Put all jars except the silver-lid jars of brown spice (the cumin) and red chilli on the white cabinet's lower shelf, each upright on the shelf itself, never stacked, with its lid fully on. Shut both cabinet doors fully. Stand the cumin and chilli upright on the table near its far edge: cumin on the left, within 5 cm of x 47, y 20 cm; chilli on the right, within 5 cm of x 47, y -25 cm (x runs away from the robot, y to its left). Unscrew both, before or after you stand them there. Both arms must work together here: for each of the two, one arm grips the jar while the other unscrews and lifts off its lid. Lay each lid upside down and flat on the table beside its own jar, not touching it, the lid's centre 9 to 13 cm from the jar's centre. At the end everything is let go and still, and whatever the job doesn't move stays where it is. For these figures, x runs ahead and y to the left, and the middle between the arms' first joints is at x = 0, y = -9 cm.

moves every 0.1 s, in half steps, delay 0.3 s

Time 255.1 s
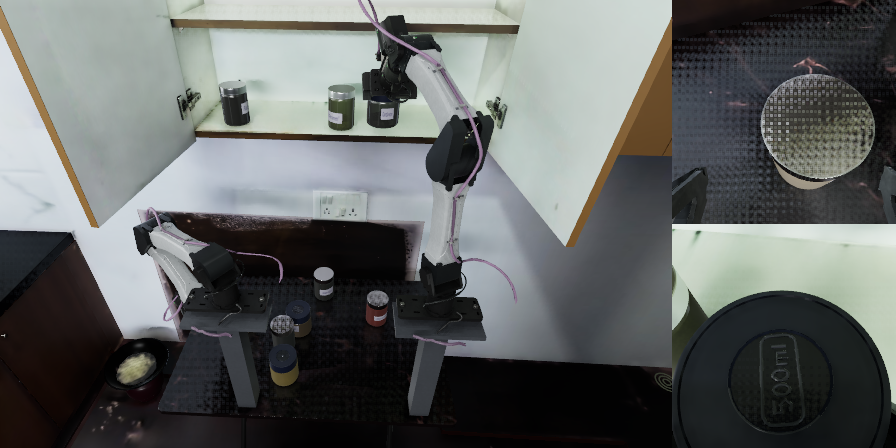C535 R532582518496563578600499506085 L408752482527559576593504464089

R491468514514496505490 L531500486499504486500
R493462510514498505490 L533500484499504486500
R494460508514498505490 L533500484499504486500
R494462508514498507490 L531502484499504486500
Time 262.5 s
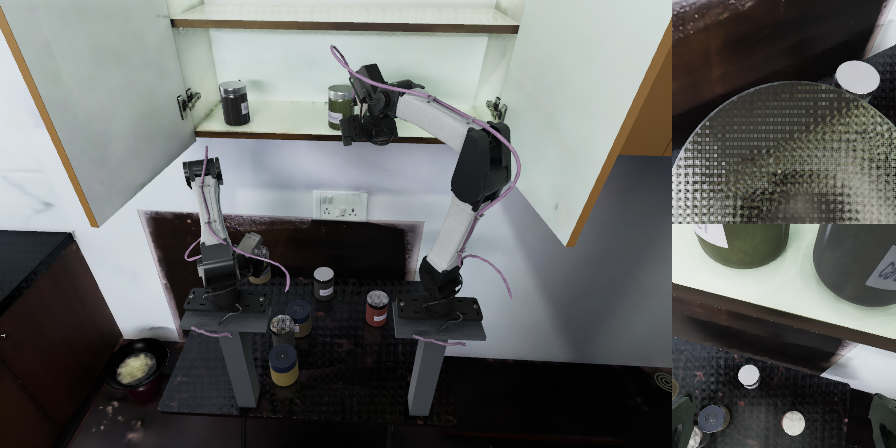C535 R515608495489567574597492522089 L436707503543554572584504446078

R442618451506490502500 L538340504500496496490
R440620455506490504500 L534344492496496496490
R440628457504488504500 L533346478492496496490
R440636457502488504500 L533340478490494495490
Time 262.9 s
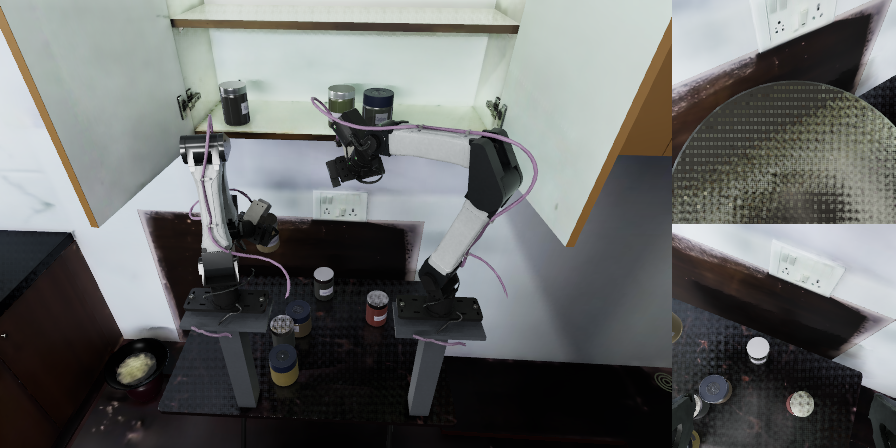C535 R507630483484569570594488533089 L445677508545549575583508445078

R440638455502488504500 L529328477492494496490
R442636453502488504500 L527318475496492496490
R442628451504488508500 L526318469496492496490
R444624453504488508500 L524318465498492496490
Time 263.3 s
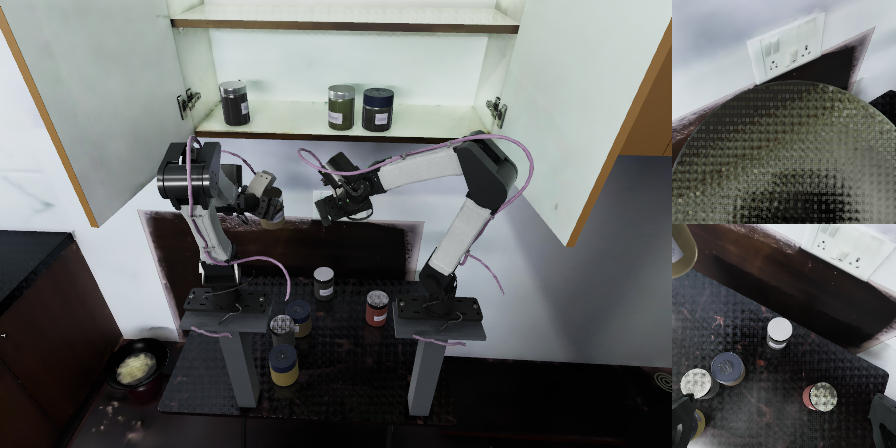C535 R498654473477571566589487544089 L451652504546549574583506445078

R447626449504488508500 L524314467498490496490
R451624449504488508500 L522308467502490496490
R453624446505488510500 L521302473504488496490
R455624446505488512500 L519300475508486494490
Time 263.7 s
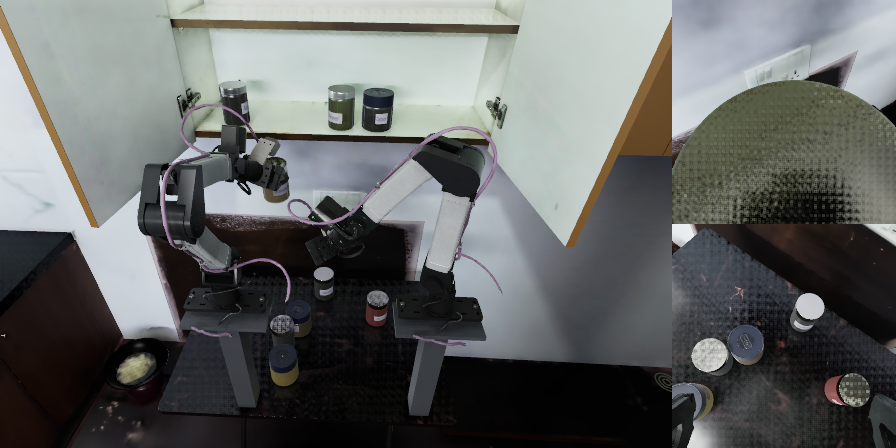C535 R490677463471574561583487555089 L457626499545552573584503446078

R447622443505486516500 L519314489508484494490
R437618443505484520500 L516330499506480494490
R435616441503478524500 L511358513506478494490
R431614440501476528500 L509378522508476494490
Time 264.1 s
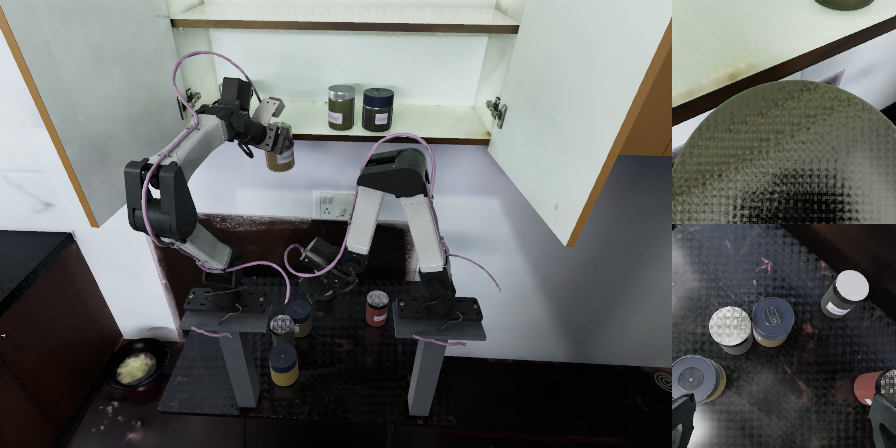C535 R484703450464575556574487566089 L464595496544552573585502448078

R441618439501472528500 L504400534510476495490
R451622433501466528500 L506412544512476493490
R461624436501464528500 L507422564514474491490
R469622440501462528500 L510426577518474491490
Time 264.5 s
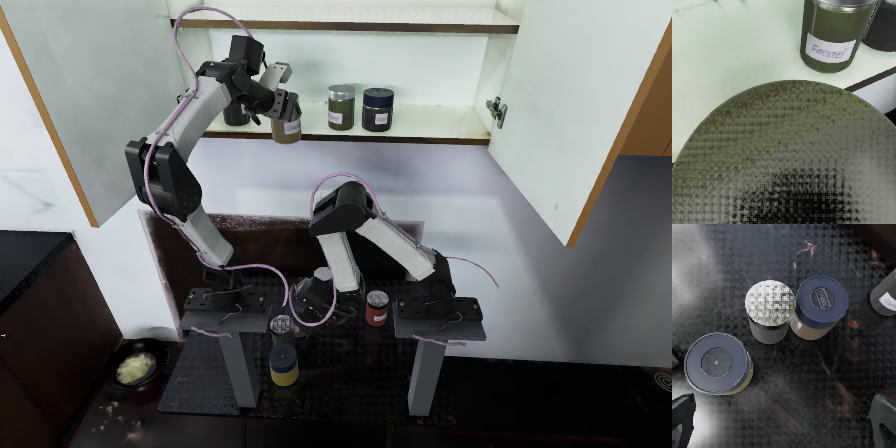C535 R477722441453572551567492574089 L468583498539555574588500453078

R474600457501470524500 L515438597518474491490
R480580469503476520500 L518448611520474491490
R487552485503484512500 L518464611518478493490
R498544498502492506500 L519474605518482493490
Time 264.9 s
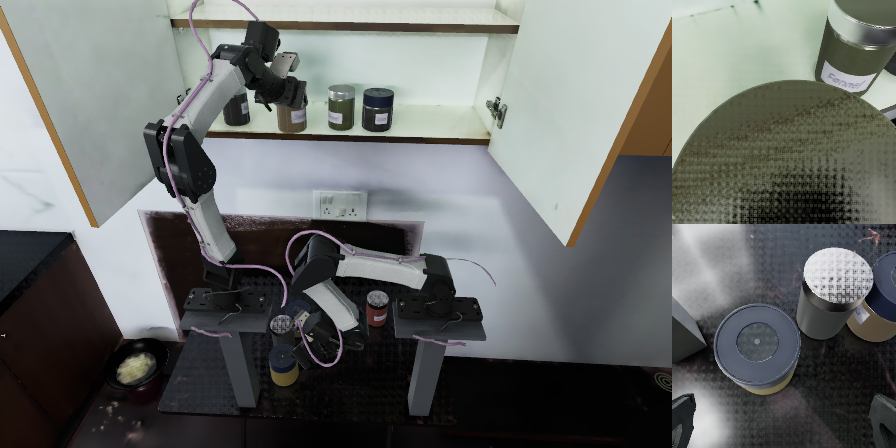C535 R470745432435564540552500585089 L472582512530559575593500463078

R510534503 L514472581518488493490
R516528503502498494500 L507464562520490493490
R526526503503500490500 L500450538520492493490
R530526504501500490500 L497448524520494493490
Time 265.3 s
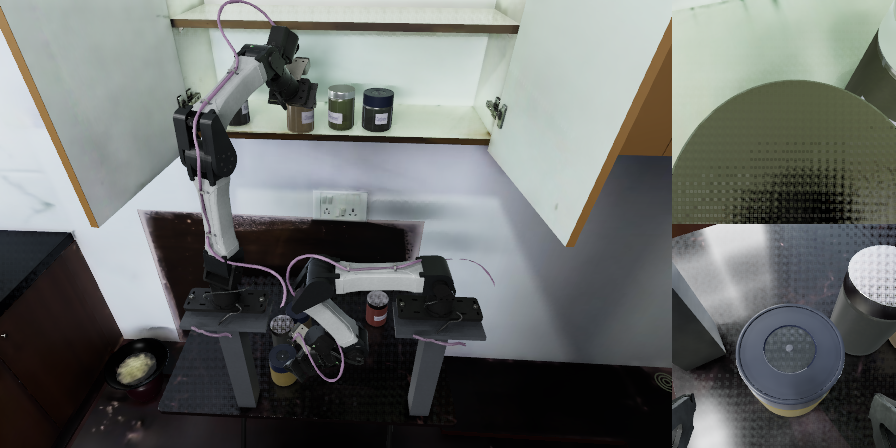C535 R465749431428559537548503588089 L476590526524563574595500469078

R532526502501500490500 L495448518520494493490
R532526502501500490500 L493448514520496493490
R532526502501500490500 L493448514520496493490
R532526502501500490500 L493448514518496493490
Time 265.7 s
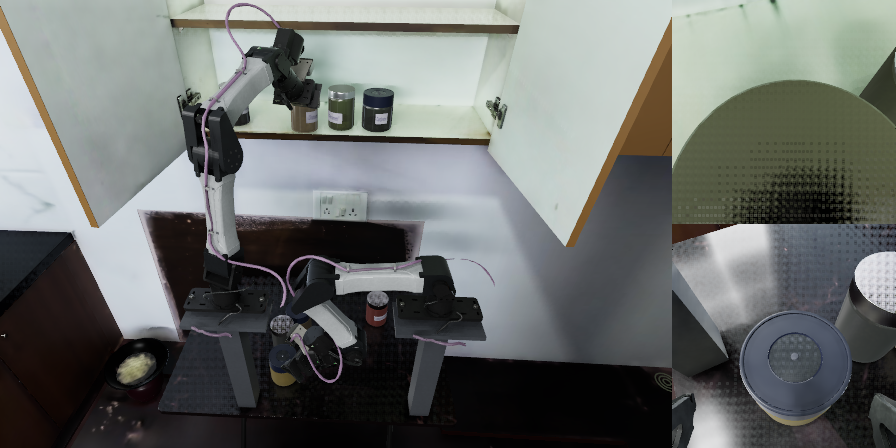C535 R464749431428558537548502588089 L477590528524563574595500469078

R528524501501500490500 L495450514518496493490
R520516501500500494500 L495450512518496493490
R512508501 L495456510516496495490
R508504500 L496464506512498495490
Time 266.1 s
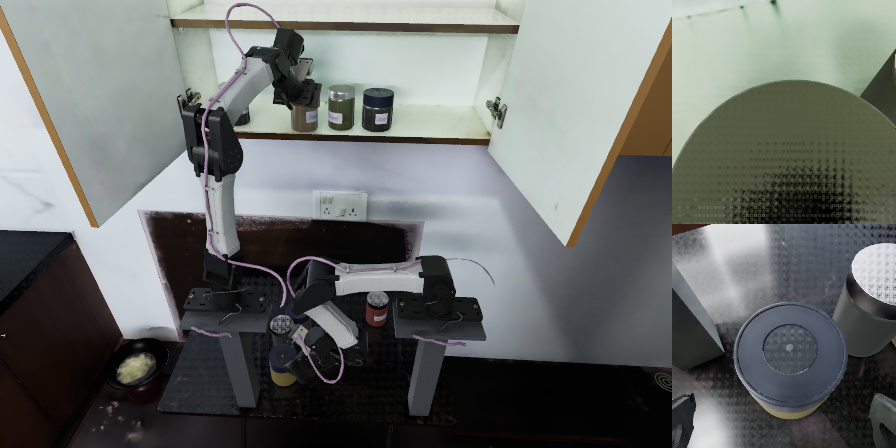C535 R467752431429560538548501588089 L477590528523562575595501470078

R504502500 L498476500508498496490
L498486496
L498492494
L498494492
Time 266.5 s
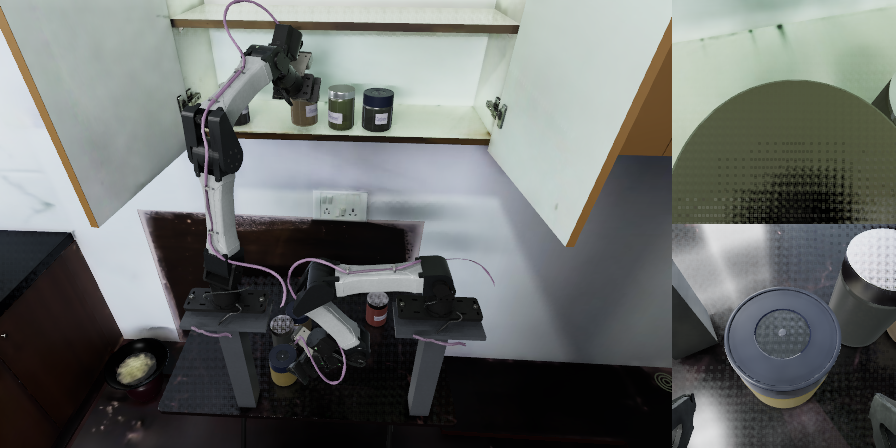C535 R468752432430561538548500588089 L476585530523556579596500472078

L500496492
L500498494
L500500494
L500504498
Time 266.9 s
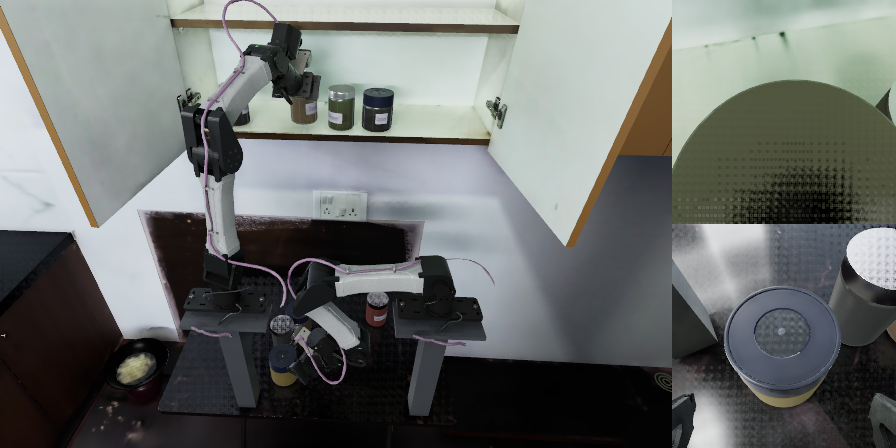C535 R468752432430561538548500588089 L476584530523555580596500472078

L502508498
L502508500
L502508500
L500508500
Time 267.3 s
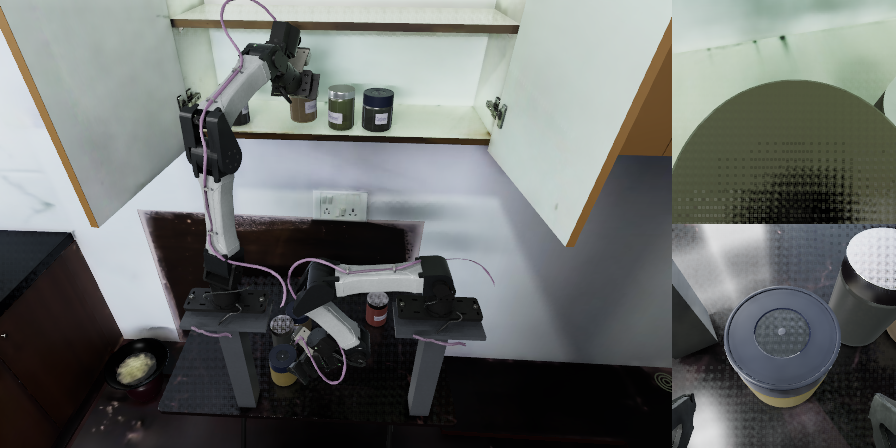C535 R468752432430561538548500588089 L476583530523555580596500472078

L500508500
R500514500498500498500 L502510506
R502530500498500496500 L505514514
R498548502498500494500 L507520522
R496560504498498492500 L510526531
R488558507498498494500 L514532535
R481552511 L514538539
R475540513 L512540537
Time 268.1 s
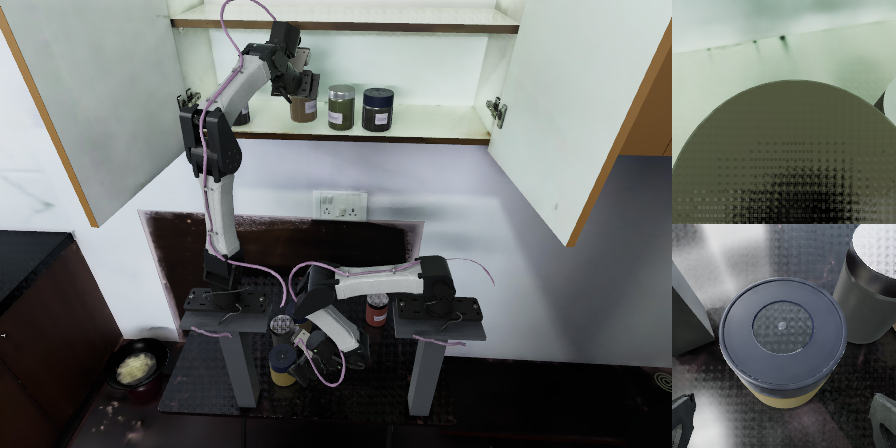C535 R467758432430562537547501588089 L476583530523555580596500472078

R469530514 L510540531
R469518512 L509538526
R473514513 L509536524
R476506509500500496500 L507532522
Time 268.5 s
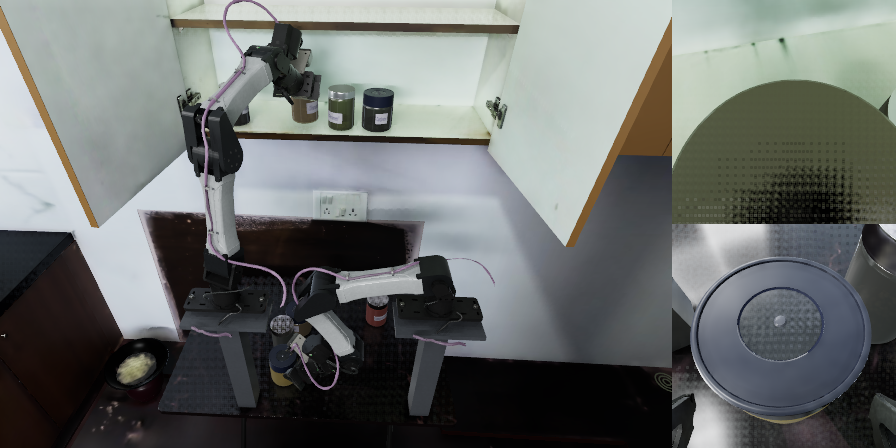C535 R463764434430562537548501588089 L477585532524554581596500472078

R474498509500500500500 L507528520
R478492507 L505526518
R480490509502500502500 L505526518
R484490505 L505526518
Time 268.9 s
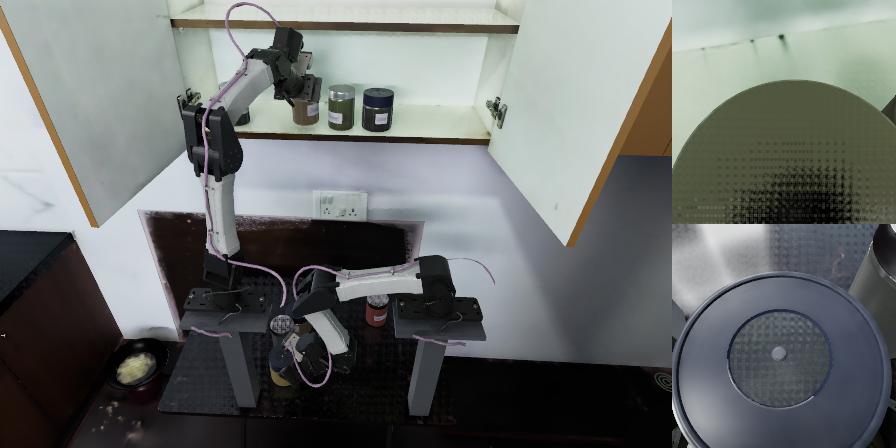C535 R459766436431562537548501588089 L477586533523554581596500472078

R484490503 L505522516
R486490501 L505518512
R486490501 L504512506
R486490501 L502504500
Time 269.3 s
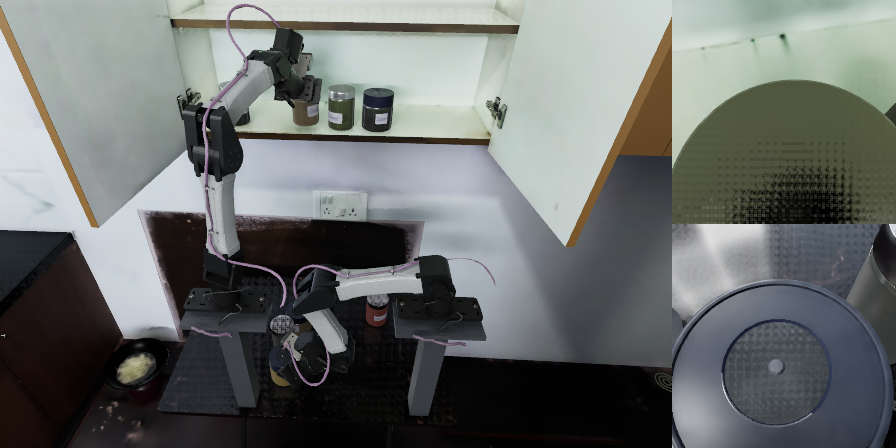C535 R459766437431562537548500588089 L477588535523555580596500473078

R486490501
R486490501
R486490501
R486490501
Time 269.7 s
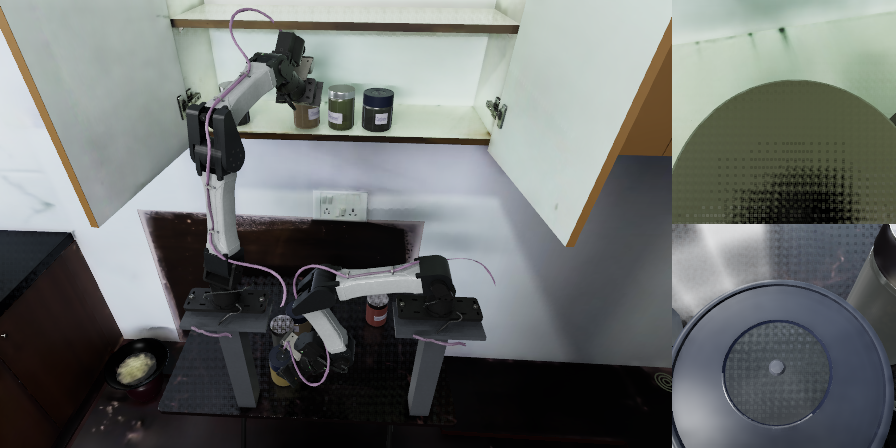C535 R459766437431562537548500588089 L478590535523556580596500472078

R488490501
R488490501
R490492501
R496494500
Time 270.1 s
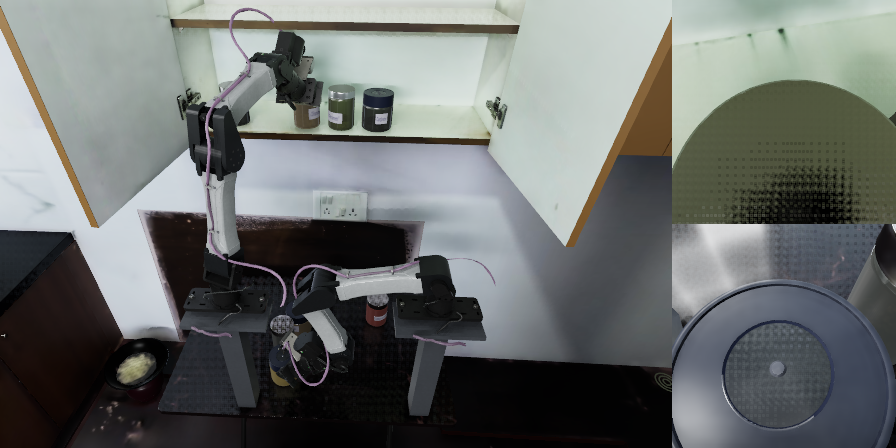C535 R458766437431562537548500588089 L478590535523556580596500472078

R498496500
R498496500
hold
hold
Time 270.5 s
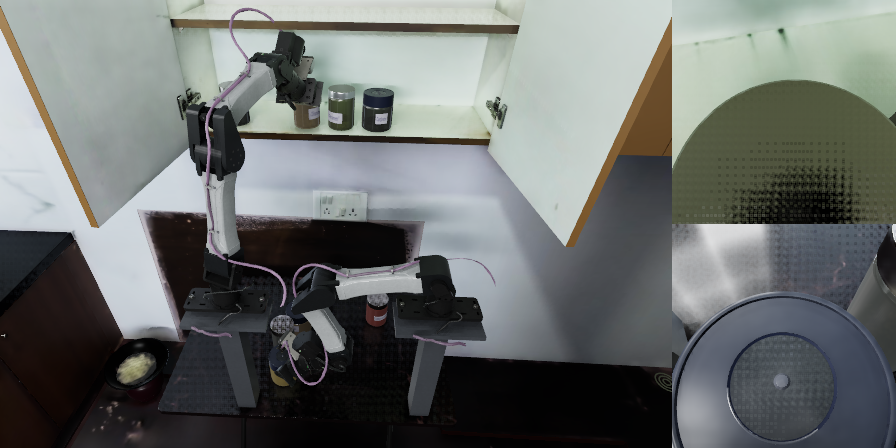C535 R457765437431562537548500588089 L478590535523556580596500472078

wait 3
R500500500500500500460 L500498498500500500514
R500500500500500502460 L500498498500500500513
R500500500500500502460 L500498500500500500512
R500500500500500502460 L498508494
R500500500500500502460 L496514492494500504500
L496514492494500504500
